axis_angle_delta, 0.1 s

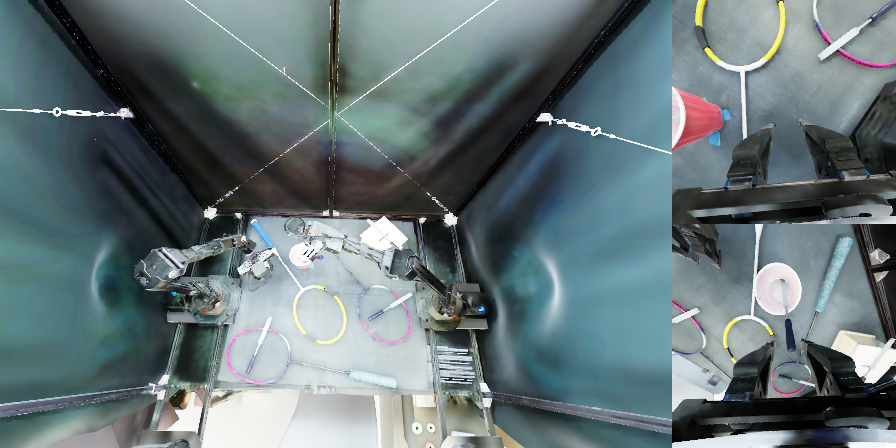R 152 53 213, 4 6 -100, 80 -60 0, 38. L 97 262 71, -41 -36 -84, -63 78 -2, 33. Camera -234 -14 1242, 45 -1 -89, 2 -100 2

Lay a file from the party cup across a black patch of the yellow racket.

right position: -0.1 0.1 -0.1; rotation: 0.48 0.15 0.87 0.4; gripper: 3.8
left position: 6.2 -2.9 -0.6; rotation: 0.06 1.00 0.00 1.2; gripper: 3.2
